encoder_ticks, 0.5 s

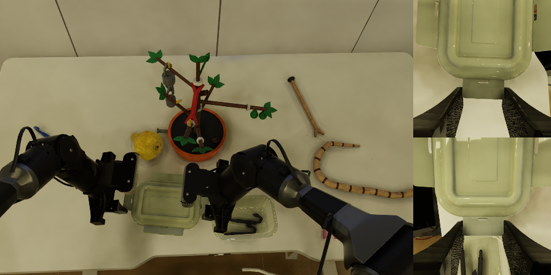R joints 38 107 -72 18 50 -62, 276 -23 89, 2 31 -95, 100 -4 0, 41. L joints -15 95 -58 -25 53 90, 284 157 95, 0 -35 -94, -100 2 -1, 41. Camera -2 0 855, 50 -2 -86, 1 -100 3
2486,3267,1224,2249,2615,1341,41,1874,3128,1388,1766,2651,3068,41

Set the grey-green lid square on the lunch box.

2358,3173,1336,2284,2642,1168,36,1705,3162,1346,1793,2582,2863,36
